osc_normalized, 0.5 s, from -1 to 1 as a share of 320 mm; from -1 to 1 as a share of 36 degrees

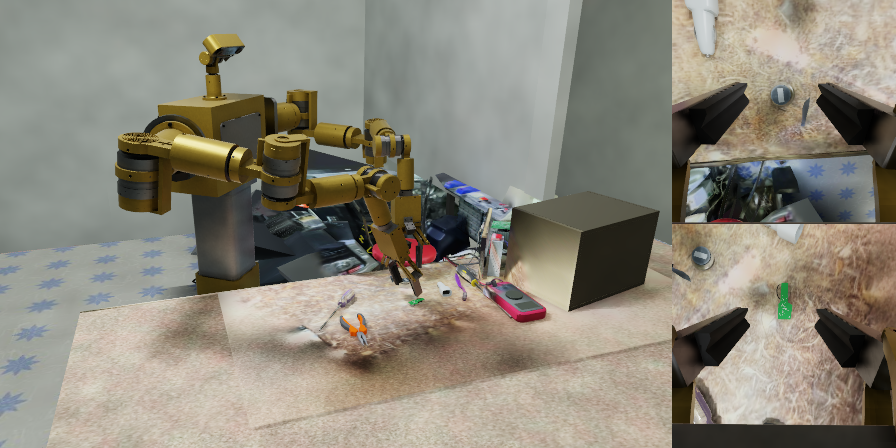R 560 -50 62, 24 34 -91, 81 -58 0, 69. L 520 98 54, 8 -11 -99, -85 -53 0, 69. Camera 836 -1417 755, -32 88 -34, 94 34 0

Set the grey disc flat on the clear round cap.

[0.000, 0.000, 0.000, 0.000, 0.000, 0.000, -0.54, 0.002, 0.001, 0.055, 0.000, 0.000, 0.000, -0.53]
